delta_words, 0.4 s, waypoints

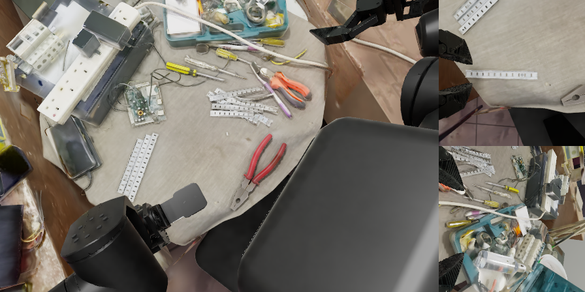R 203 622 438, -78 60 20, 25 0 97, 95. L -141 715 -40, -1 100 -1, 50 0 -87, 32. Camera 779, 0 98 20, 100 0 0

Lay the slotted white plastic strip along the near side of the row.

L right 43 down 41 away 22 cw 1 tipright 1 close 1
